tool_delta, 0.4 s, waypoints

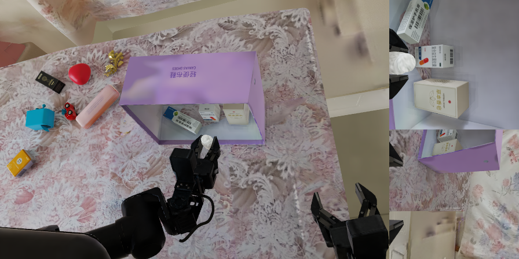R 79 720 90, -16 47 87, 98 0 18, 69. L -200 833 245, 16 46 88, 98 0 -18, 29. Camera 890, -26 91 31, 96 27 0

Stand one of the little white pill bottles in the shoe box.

R500500500500500500501 L508499520500500500471
